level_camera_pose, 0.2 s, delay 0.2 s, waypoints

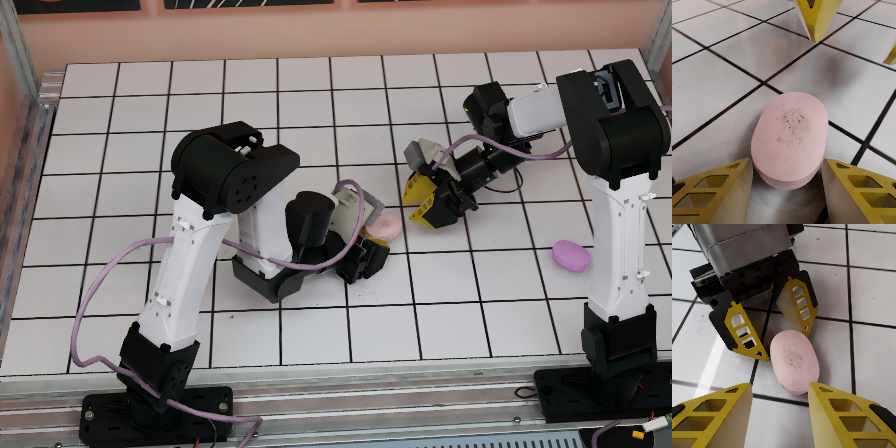R 122 1058 995, -80 57 -17, -21 -1 98, 35. L 56 1113 980, 66 42 62, 69 0 -73, 38. Camera 1124, 0 74 67, 100 0 0
R531765499420557483479499598035 L514778495566542562569500427038

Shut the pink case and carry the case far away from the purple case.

R531760500419557485479497598036 L514778496565543562569501428030
